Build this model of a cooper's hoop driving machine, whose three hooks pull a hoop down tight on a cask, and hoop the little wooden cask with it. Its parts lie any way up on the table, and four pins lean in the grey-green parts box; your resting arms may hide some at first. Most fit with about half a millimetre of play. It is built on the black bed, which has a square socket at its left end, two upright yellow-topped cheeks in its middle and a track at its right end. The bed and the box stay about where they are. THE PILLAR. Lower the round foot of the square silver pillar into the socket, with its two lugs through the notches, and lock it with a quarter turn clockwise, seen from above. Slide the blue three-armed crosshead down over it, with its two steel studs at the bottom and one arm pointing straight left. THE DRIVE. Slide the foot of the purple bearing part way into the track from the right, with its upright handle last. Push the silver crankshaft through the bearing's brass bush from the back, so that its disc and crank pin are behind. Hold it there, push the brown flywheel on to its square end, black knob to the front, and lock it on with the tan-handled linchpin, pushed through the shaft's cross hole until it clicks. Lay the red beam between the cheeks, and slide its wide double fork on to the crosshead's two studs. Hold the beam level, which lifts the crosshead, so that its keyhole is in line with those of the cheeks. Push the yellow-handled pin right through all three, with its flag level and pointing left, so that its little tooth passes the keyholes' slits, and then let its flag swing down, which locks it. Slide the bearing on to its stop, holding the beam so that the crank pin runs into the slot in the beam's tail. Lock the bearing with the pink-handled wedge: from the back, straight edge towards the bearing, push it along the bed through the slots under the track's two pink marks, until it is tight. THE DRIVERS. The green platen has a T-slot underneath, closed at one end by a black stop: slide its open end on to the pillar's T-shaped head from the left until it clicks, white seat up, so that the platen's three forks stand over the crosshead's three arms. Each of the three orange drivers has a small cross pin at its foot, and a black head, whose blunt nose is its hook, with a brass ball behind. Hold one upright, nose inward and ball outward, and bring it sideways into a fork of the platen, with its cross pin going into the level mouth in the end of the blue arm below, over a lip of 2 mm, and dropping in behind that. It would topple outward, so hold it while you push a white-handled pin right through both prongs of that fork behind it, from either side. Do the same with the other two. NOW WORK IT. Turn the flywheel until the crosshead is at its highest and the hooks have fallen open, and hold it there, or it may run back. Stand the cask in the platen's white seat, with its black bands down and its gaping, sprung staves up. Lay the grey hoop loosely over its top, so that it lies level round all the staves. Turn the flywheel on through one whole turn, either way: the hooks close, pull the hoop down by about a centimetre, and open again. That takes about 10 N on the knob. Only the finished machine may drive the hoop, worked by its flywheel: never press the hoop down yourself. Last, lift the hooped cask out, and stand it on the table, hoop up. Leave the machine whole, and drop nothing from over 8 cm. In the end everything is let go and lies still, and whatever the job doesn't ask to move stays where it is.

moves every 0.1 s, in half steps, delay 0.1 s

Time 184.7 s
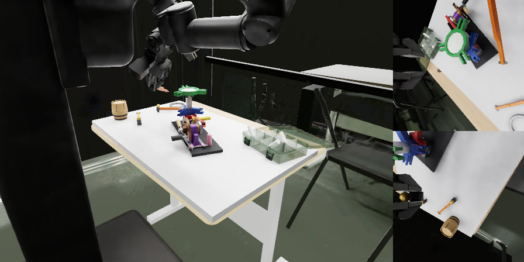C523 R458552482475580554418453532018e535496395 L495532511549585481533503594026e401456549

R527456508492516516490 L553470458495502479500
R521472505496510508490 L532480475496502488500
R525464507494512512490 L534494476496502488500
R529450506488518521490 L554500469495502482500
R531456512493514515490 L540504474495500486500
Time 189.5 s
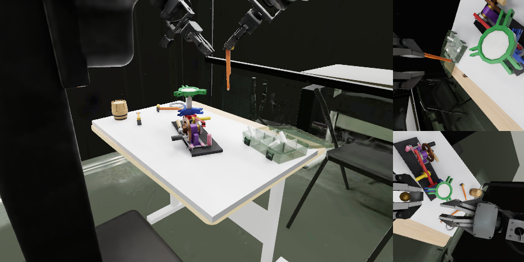C523 R526518485439573531530484594018e547475382 L512526498566571474535501594026e407460549

R485508538490506507490
R482506527492504506490
R481504521495502506490
R483504517496500505490
R485506513495500503490
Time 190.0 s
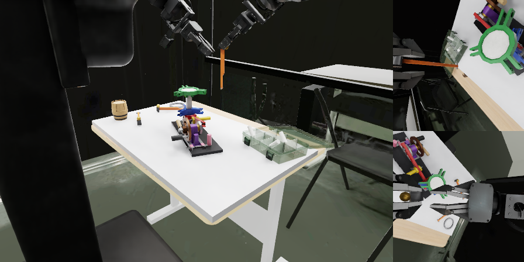C523 R522518494437571530535491593018e548474391 L512526498566571475535501594026e407460549

R485506510495502503490
R485504510495502503490
R485504510495500503490
R485504510496500505490
R488506504
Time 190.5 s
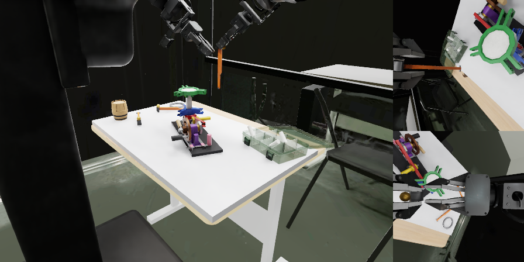C523 R520518497436571530537494593018e547475395 L512525498566571475535501594026e407460549

R492506499
R492506496
R492504496
R492504496
R493506497
R493506497
R492504496
R492504496
R492504496
R492504496
R492504496
R492504496
R492504496 L507506500e507504500
R495504496 L520518498502502499500e520510498
L524522495e525512497
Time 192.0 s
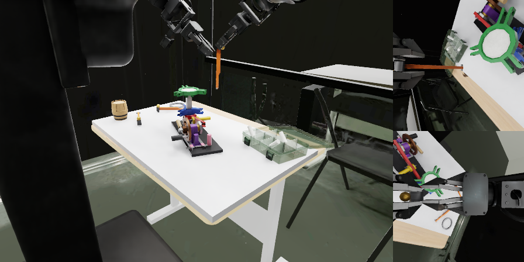C523 R520519498435571529537495593018e547475396 L514526499566571475535500594026e408461548

L511516495e513508498
L500508497
L499504498
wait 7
L512512496502502499500
L527522493
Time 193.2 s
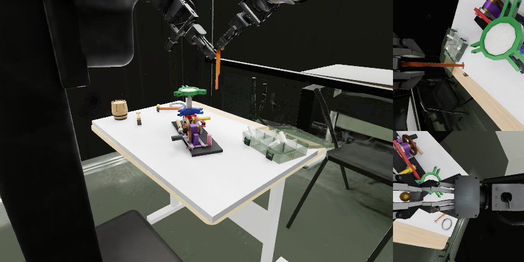C523 R519519497435570529537496593018e547475396 L516528498566571475536500593026e411462548

L526524492502502499500
L521520495
L510512498500502500474
L502506499500502500474
L500502500500500500485
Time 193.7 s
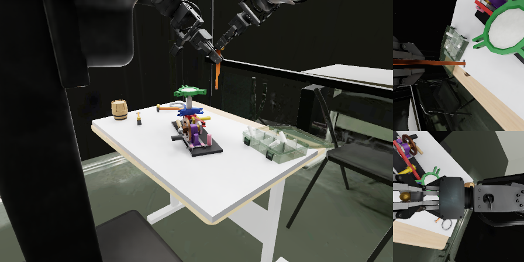C523 R519519497435570529537496593018e547475396 L521532496567570474538498592012e417465547

L501500504500498500492
L501500504500498500492
L501500504502498499492
L501500504
L501500504
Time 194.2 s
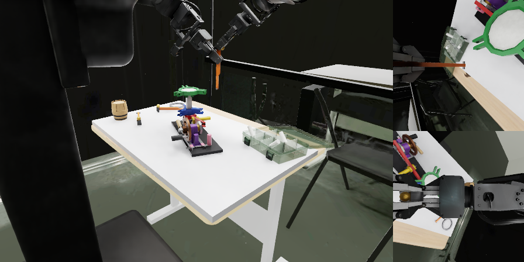C523 R519519497435571529537496593018e547475396 L521532496567570474538498592008e417465547

L501500504
L501500504
R500500500500500500515 L501500504
R500500500500500500515 L501500504
R500500500500500500513
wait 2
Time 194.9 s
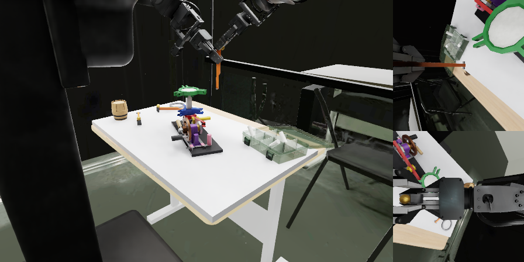C523 R519519497435570529537496593031e547475396 L521533497567570475537497593008e416465547

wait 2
R512488496
R523476491
R538460485
R547452484
R555470471490506493500 L495528489498492501492
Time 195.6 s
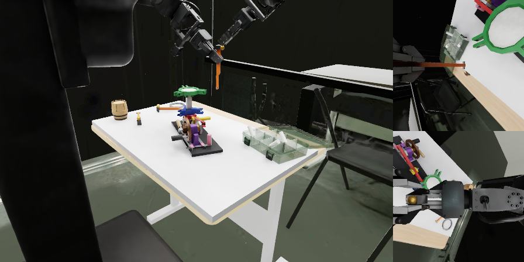C523 R522515495435570528536496593032e548473394 L521533497567570475537497593008e416465547

R558492457481510487500 L489554481496482501492
R536500467488506489500 L488546479495488503492
R530514466488508489500 L490542483495490503492
R535530456481510487500 L496542488496486498492
R537528455482510488500e505474477 L490548485497486500492
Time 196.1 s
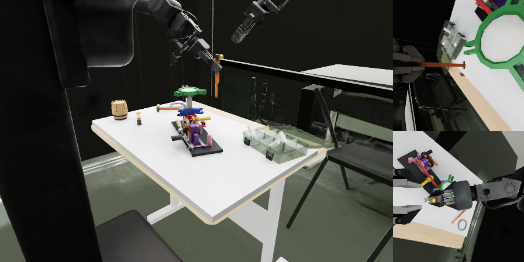C523 R534514486443579523543505590032e550467389 L520542494570569481527500596008e416471546

R530532456484510487500e507476478 L476532505499494506492
R533540453481512484500 L468516525500500507492
R526540457482510485500 L469506536502498506492
R524542458482510485500 L462508539503498508492
R525546455481512484500 L452510546504500509492
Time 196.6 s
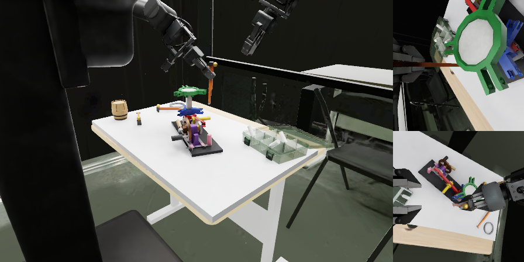C523 R542524475455588514552513584032e551464384 L514548498567572483522502598008e412473546

R523544459485512486500 L455510547504500509492
R521544461485510486500 L455508547504500509492
R522550458484512484500 L451508549502500510492
R518548460484512484500 L453510548504500509492
R518550460484512484500 L454508549504500509492
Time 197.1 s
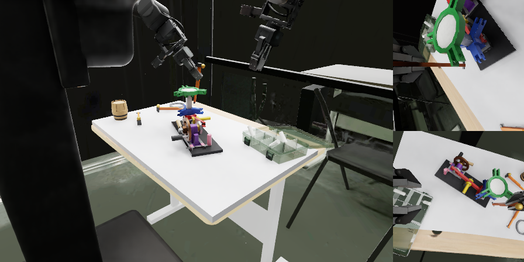C523 R548536464469595505563517576032e550464381 L501551509560579485522502597008e402468547

R517554458484512484500 L450510550504500512492
R514552461485512486500e500498503 L454508549504498509492
R512554462487512485500e500500507 L453508548504498509492
R518552463486512483500 L450510550504500512492
R515550465486510483500 L454510549504500509492
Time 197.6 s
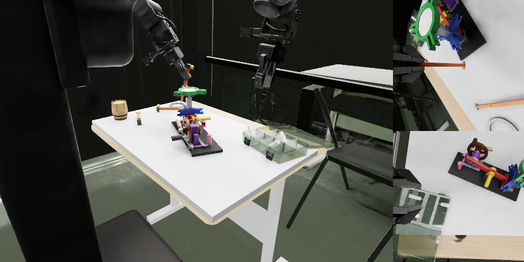C523 R553549454483598495574516565032e550465381 L488553520552584486522502597008e393464547

R513554466487512482500 L455510551504500509492
R513560464487514482500 L448512551502500510492
R507556465487512485500 L454508549504498509492
R511556468488512484500 L460508543504498509492
R514554471490510483500 L468506535503500508492
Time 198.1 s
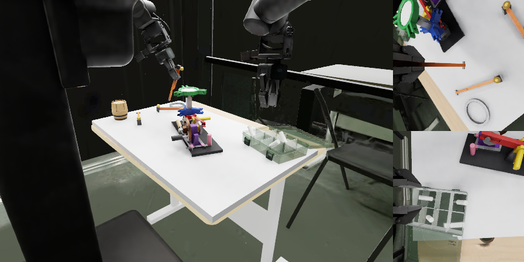C523 R557561446497599486583511555032e549470384 L477556531545589488522502597008e386462546

R509550471490510485500 L473506531503498505492
R505536479493508490500 L480504524502498503492
R506528484494506492500e496510515 L489502512
R508524487494506492500e497506517 L497500507
R509518491495504493500 L501500504
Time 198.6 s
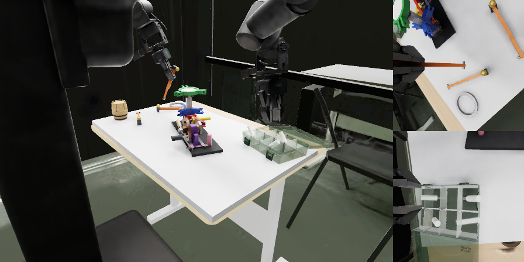C523 R560572440508597478588504548032e547476388 L472557536541591489522502598008e383461545

R505516494498504494500 L501500504
R504516492497504495500
R503514493498502497500
R505512494498502494500
R504514492498504494500
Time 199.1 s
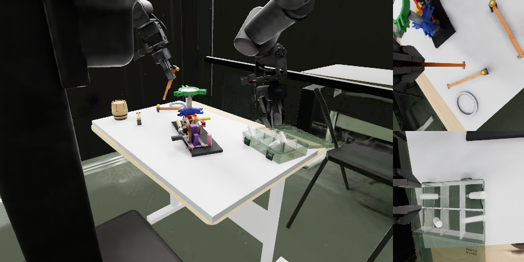C523 R561576438512596475589501545032e546478390 L472557537541591489522502598008e383461545

R503510498
R502504499
hold
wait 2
R503514498e497506502
R506538488497498500500e493516500
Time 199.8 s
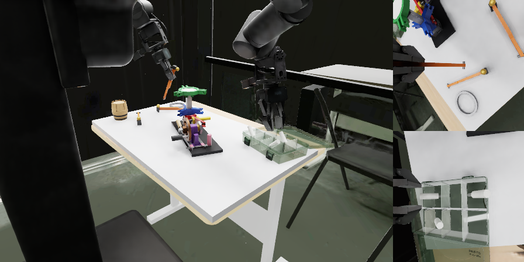C523 R561578437513596475590499544032e545480390 L472557537541591490522501598008e383460545

R505544482e490520500
R500526486e494510499
R499506496
hold
hold
